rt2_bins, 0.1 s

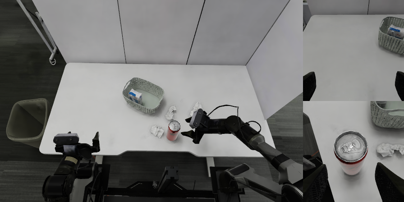R 190 -107 173, 24 67 -70, 94 -33 0, 58. L 113 308 248, 85 2 -53, 3 -100 0, 100. Camera -119 46 931, 50 0 -87, 3 -100 1

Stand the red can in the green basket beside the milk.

0 131 135 121 128 128 128 20 128 128 128 128 128 128 0
